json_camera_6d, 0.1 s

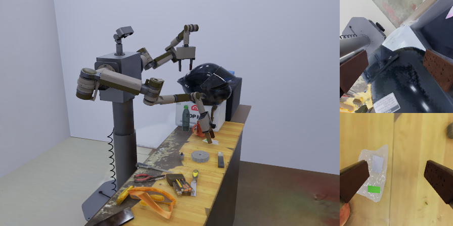R 267 167 1945, 33 92 22, -31 32 -90, 83. L 117 -331 2268, -1 94 34, 89 -14 42, 84. Camera 872, 0 -94 -34
{"right": {"position": [0.267, 0.167, 1.945], "rotation": [0.892, -0.229, -0.389, -0.307, 0.323, -0.895], "gripper": 0.083}, "left": {"position": [0.117, -0.331, 2.268], "rotation": [-0.447, -0.313, 0.838, 0.894, -0.143, 0.424], "gripper": 0.084}}

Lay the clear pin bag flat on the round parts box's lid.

{"right": {"position": [0.267, 0.167, 1.945], "rotation": [0.892, -0.229, -0.389, -0.307, 0.323, -0.895], "gripper": 0.084}, "left": {"position": [0.117, -0.331, 2.267], "rotation": [-0.448, -0.312, 0.838, 0.894, -0.143, 0.425], "gripper": 0.084}}
